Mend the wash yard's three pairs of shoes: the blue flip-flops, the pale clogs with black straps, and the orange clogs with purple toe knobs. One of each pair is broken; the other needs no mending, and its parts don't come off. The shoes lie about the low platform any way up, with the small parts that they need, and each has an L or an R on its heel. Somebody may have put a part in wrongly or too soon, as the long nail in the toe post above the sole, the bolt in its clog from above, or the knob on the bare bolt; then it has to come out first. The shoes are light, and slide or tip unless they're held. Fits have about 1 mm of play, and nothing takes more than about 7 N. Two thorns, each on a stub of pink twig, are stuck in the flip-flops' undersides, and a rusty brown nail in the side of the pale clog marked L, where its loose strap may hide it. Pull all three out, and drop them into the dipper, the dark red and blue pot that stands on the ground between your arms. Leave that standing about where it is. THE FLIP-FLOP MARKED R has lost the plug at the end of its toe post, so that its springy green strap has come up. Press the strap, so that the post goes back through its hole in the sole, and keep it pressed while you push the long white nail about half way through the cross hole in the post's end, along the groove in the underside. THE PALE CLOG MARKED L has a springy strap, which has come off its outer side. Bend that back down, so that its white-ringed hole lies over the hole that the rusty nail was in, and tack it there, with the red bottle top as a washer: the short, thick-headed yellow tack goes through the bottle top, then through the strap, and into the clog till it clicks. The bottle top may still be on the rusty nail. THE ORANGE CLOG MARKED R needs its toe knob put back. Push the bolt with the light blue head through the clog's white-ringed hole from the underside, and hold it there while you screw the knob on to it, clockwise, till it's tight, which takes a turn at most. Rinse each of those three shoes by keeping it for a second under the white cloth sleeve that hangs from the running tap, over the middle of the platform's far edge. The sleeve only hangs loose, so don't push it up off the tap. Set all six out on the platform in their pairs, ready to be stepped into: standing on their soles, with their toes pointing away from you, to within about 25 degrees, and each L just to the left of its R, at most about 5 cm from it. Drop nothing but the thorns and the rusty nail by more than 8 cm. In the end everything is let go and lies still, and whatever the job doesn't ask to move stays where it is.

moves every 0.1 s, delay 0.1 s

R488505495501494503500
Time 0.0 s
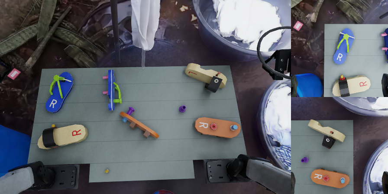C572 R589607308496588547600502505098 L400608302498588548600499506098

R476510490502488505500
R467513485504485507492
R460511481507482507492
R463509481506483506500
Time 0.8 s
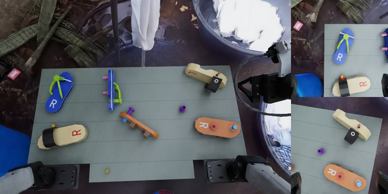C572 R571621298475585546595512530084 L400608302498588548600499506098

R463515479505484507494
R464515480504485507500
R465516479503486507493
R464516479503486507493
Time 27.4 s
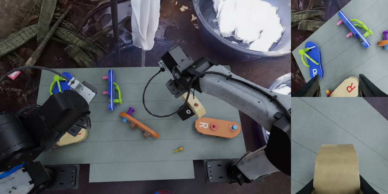C572 R532669317505595531580478556034 L452631286504580560580533451040

R473452501521515508490 L531516491504510507495
R471454501520515508490 L531517490504511508495
R472456502520516508490 L533516490505512508495
R473460503519516507490 L530515491505512508500
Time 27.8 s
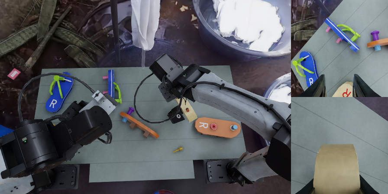C572 R524665313507592540585474545034 L465636282508579561569540440031

R474464503517514506490 L531511492505512507500
R475467504515511506490 L534508492506512506500
R475470504514510506490 L538505491506513505500
R481474504512508505490 L530500495505510504500
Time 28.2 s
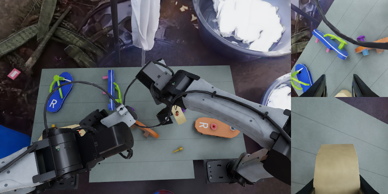C572 R517661311508588546589473536034 L476642279512577562558545432031

R484474506512509505490 L530501495505510504500
R486473508513510505490 L535503494506511503500
R485471509514511505490 L540508491505513505500
R487472509513509505490 L528504494504510504500
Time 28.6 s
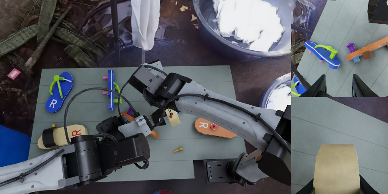C572 R514660310510587549592473529034 L486646276516577562547549427031

R480469509516513506490 L523509499503508503500
R473467509519517507490 L522514502503506502500
R474469509518515508490 L516515501502505503500
R474470508518514508490 L508510501502503503500
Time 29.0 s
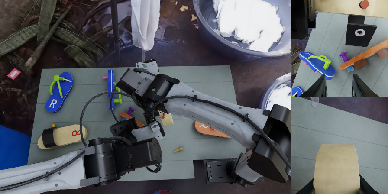C572 R508658310514583554595473517034 L493651276518576562542551425031

R477469508516512507490 L504502501
R475470507516511507490 L502501502
R476471506515509507490 L501502502501500501500
R481472506514508507490 L501502502
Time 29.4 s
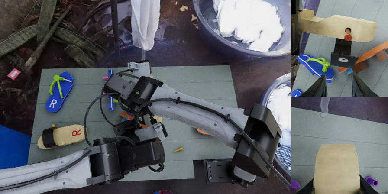C572 R502656310518580558596473507034 L494651276519576562541551425031

R486475505512506505490 L501502502
R488478504510504503490 L501501502
R488481504509503502490 L501501502
R487482503508502502490 L501501502
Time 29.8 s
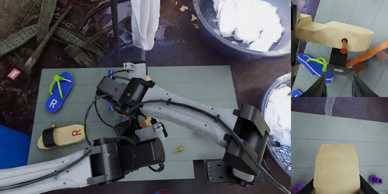C572 R500656310520579558596473503034 L494651276518576562541551425031

R487482503508502502490 L501500502
R488481503508501502490 L501499502
R489479504509501503490 L501499501
R491478505509501504490 L501498501
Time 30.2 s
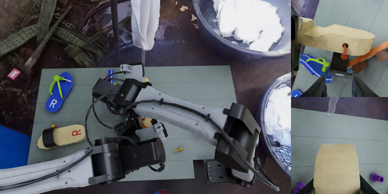C572 R498658309523579557596470503034 L494652276518576562541552425031

R492476505509501504490
R492476505509501504490
R492476506509501504490
R492477505509501504490
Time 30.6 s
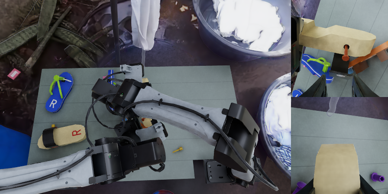C572 R498657309522578558596471502034 L494652276518576563540552425031

R494480505508501503490
R498485503506501502490
R500489503504500501490
R501492502
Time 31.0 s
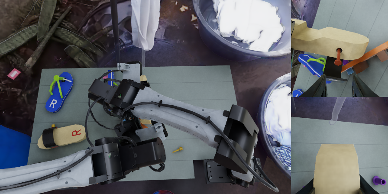C572 R496654310521575563596472500034 L494651276518576563541552425031

R500494500
R500495499
R500495499
R500495499
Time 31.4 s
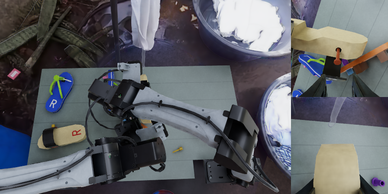C572 R496654310522574563596472500034 L494651276518576563541552425031

R500495499
R500496499
R500497499
hold
hold
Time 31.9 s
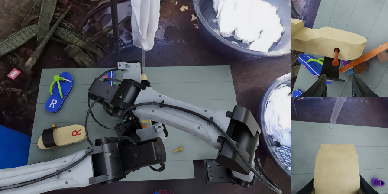C572 R496652310521574564596474500034 L494651276518576563541552425031

R501502500
R501502500
R501502500
R501502500
R501502500
R501502500
R501502500 L500500501500502496500
R501502500 L501499503499503493500
R501502500 L498503506499504493500
R501502500 L493505504498503496500
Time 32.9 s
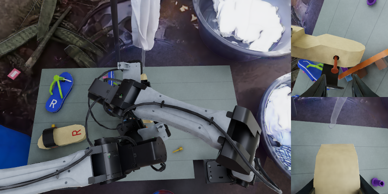C572 R496652310521574564596473500034 L497650278525573563543550425031

R501502500 L492505501
L492504498
L493503498
L493503499
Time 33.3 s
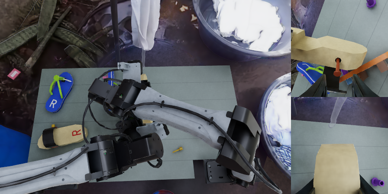C572 R496652310521574563596473500034 L497651278526573563542550424031

L493502499
L494501499
L497501499
L499501499
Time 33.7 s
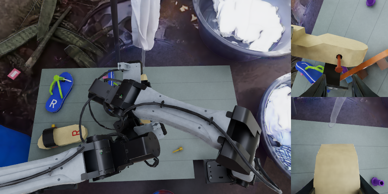C572 R496653310521574563596473500034 L495651278527574562542549423031

hold
hold
L500502503501499499500
L500504505501499498500
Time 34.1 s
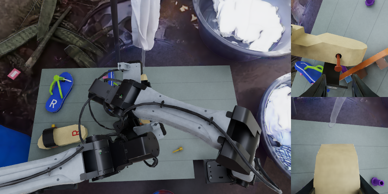C572 R496653310521574563596473500034 L495651278528574562543548423031

L499509508
L499511508
L500512506500499502500
L501512504
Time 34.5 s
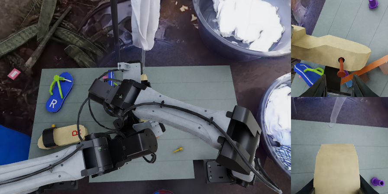C572 R496653310521574563596473500034 L495653281529572563545548424031

L501514504499499503500
L500515504499499503500
L500513502499500503500
L500511501499500504500
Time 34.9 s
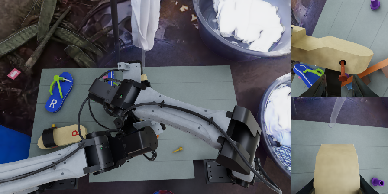C572 R496653310521574563596473500034 L496654282529572563546547425031

L500510500499500504500
L500510500499500503500
L500509500499500503500
L500506500
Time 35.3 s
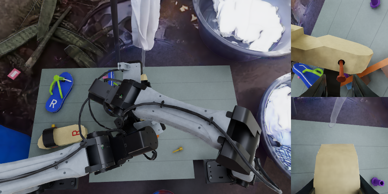C572 R496653310521574563596473500034 L496656282528573563545548425031

L500504500
hold
hold
hold
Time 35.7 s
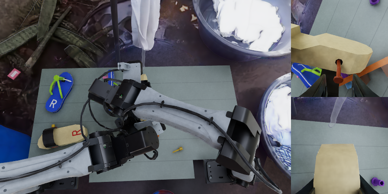C572 R496653310521574563596473500034 L495657282526574562544548424031

hold
hold
hold
hold
hold
hold
hold
hold
hold
hold
hold
hold
L501499501
hold
L501498500
L501498500
L502498500
L501498500
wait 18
L502490498502499497500
L502490498502499497500
L502490499502499497500
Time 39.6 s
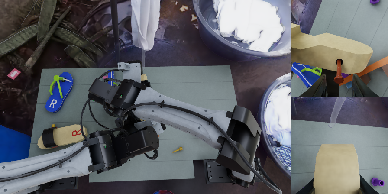C572 R496653310521574563596473500034 L495657282526574562544548424031

L501490500502498497500
L501491500502499497500
L501491500502499497500
L500492500502498497500
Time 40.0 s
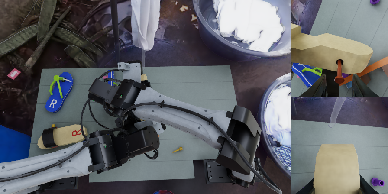C572 R496653310521574563596473500034 L495656282527574562544548424031

L500493500502498497500
L501496500
L501498499
hold
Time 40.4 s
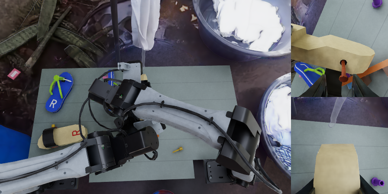C572 R496653310521574563596473500034 L495654282527572564546548426031

hold
hold
hold
hold
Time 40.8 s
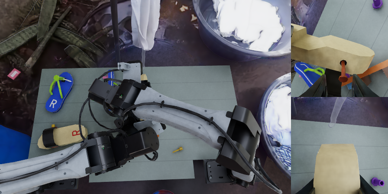C572 R496653310521574563596473500034 L496654282527572564547548426031

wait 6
L500504501501503507500
L500506502503505512500
L500506502505508518500
L500508501505510523500
L500509501505510527500
L501507502506511527500
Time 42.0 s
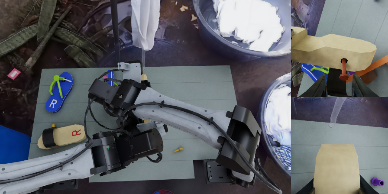C572 R496653310521574563596473500034 L495654282519574565532558425031

L502506502506511526500
L501506502506511527500
L501507502506511527500
L502507502506511526500
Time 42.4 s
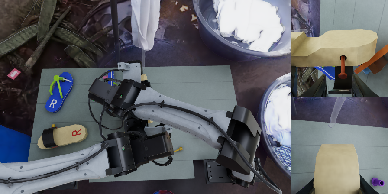C572 R496653310521574563596473500034 L496654281508573567509567426031

L500509505504509523500
L500509508503507520500
L499511509502504514500
L498513509501502509500
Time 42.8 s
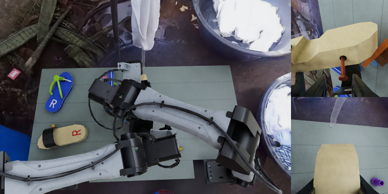C572 R496653310521574563596473500034 L496654282501572570492569428031

L497512507501501506500
L498511505500501505500
L495512504500501506500
L495512504499501507500
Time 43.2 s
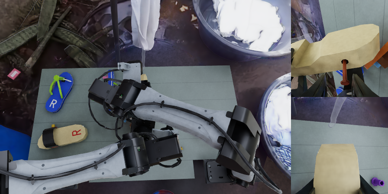C572 R496653310521574563596473500034 L497654283502571570492570429031

L494512504499500507500
L494512503499500507500
L494511503499500506500
L495507504500500504500
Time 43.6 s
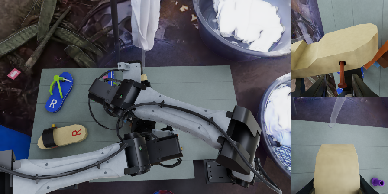C572 R496653310521574563596473500034 L497656283500572570488569429031

L496504503
L497503501
L498503500
L498503500
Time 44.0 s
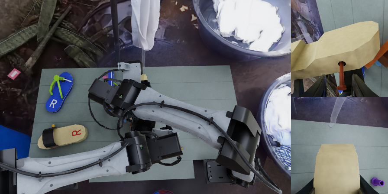C572 R496653310521574563596473500034 L497656284499571570487569429031

L498502500
L498502500
hold
hold
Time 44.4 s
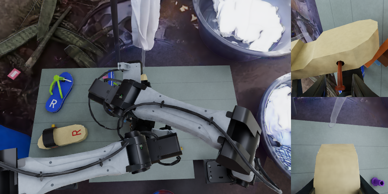C572 R496653310521574563596473500034 L496657284498571570487569429031

hold
hold
L501499500500500499469
L501499500500500499469
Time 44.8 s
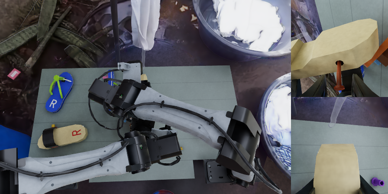C572 R496653310521574563596473500034 L496657284498571570487569429009

L501499500500500499491
L501499500500500499491
L501499500500500500491
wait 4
R503501502500501499490 L502494499501500498491
R506502504501502498490 L503488498501500496491
R506502505501501498490 L505483495502500495491
R506503505502501497490 L508478493502501493491
R506503505502501497490 L509473493503500491491
R506503505502501496490 L510468493503499490491
R506503505502501496490 L508465490502499490491
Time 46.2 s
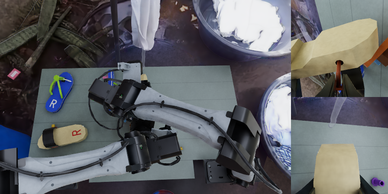C572 R496653310521574564596473500034 L496657283498572570487569429009

R506504505502501496490 L506464487502500490491
R506504505501501497490 L503465485502500490491
R505505504501501497490 L500469485502499492491
R504504503 L501476488502499493491
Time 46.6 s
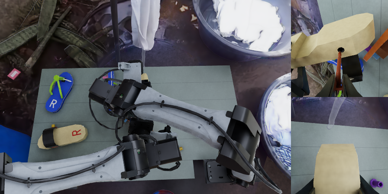C572 R497653311522573564596472499034 L494651280498572570487569429009

R501503501 L502480489502499493491
R501504500 L501481489501500494491
R500504500 L499481488501500495491
R500505500 L500481488501500495491
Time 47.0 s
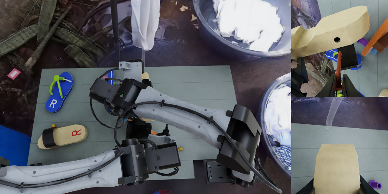C572 R498652312523572565596471498034 L492650278497572570487569429009

R500504500 L499483490501500496491
R500504500 L499484492501500497491
R500503500 L499484494501500497491
R500502500 L502484495501500495491
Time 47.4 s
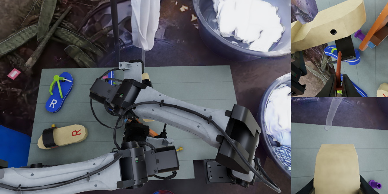C572 R498653312523572565596470499034 L490650276494572569484568428009

L504483495501500494491
L505483495501500493491
L506483495501501493491
L506483495501501493491
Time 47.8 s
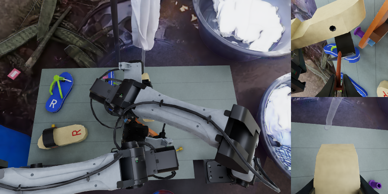C572 R498653311524572565595470499034 L490650276493572569484568428009

L505484495501501494491
L505487496501500495491
L503493498501500497491
L501498499
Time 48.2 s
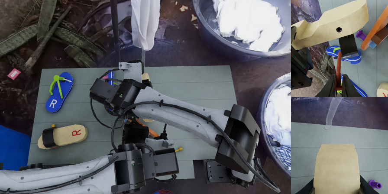C572 R498653312524572565595470499034 L491646275498572570487569429009

hold
hold
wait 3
R500495495497503506490 L502510488494501500491
R500490490494506512490 L505519476488502499491
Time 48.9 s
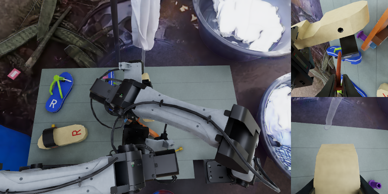C572 R498653311524573565595470499034 L491646275498571570488569429010

R500489490494506513490 L506520476487502499491
R502485490494507515490 L506524470486503500491
R504481491495508516490 L506528465485505502491
R507477490495509518490 L506533459484506503491
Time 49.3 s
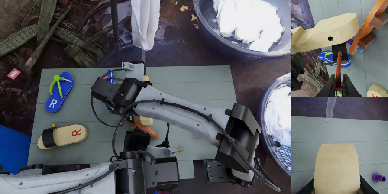C572 R499656309522579558597477495034 L494649266503578562486562423010

R505476492497508517490 L502531467486504505491
R505478492496508517490 L502533466486504505491
R505482493496509518490 L503535462486505505491
R506484493495510519490 L504537456484507505491
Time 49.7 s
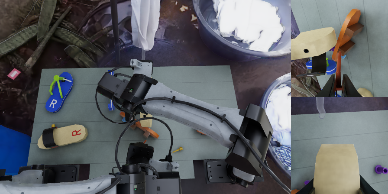C572 R502654308518583553598486489034 L497653256508584553482553417010

R504483494496509516490 L502533466487505505491
R503484494496509517490 L502533466486505505491
R503486494495509518490 L503533462486506505491
R505487493494510520490 L505535455484507505491
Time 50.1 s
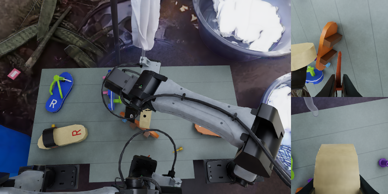C572 R505655308514587547598495481034 L500657245513590543477545414010

R502485494496508517490 L501532465487505505491
R501485493496508517490 L503531465487505505491
R501487493495508518490 L505529463486506504491
R504489493494509520490 L508531456485507503491
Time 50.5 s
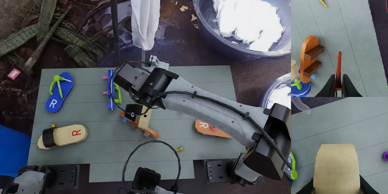C572 R507656308508590543596504474034 L503662234516593532471535411010

R502487493496508517490 L506527465487506503491
R500487492495508517490 L506526464487506503491
R498488492495508519490 L508526461486506503491
R501490493494509521490 L510528454485508503491
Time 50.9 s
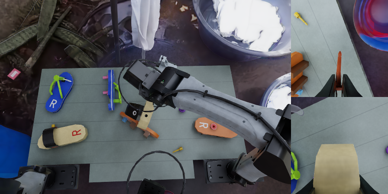C572 R510658307502592539593512466034 L507665223521596520466527410010

R499487493495507517490 L507524464488506503491
R499488492494508519490 L509523465488506502491
R499491492493510523490 L512523462488507501491
R500490492493509521490 L509522468490506502491
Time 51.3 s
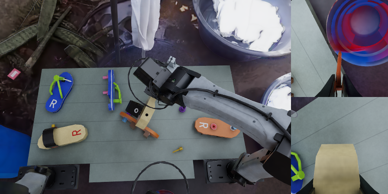C572 R513660307493594535588522458034 L511670213524596510461519410010

R500490491492510522490 L505520475492505503491
R498491490492510525490 L505517482494503503491
R501493489490511527490 L504515487495502502491
R501493488489512528490 L502514490496502503491
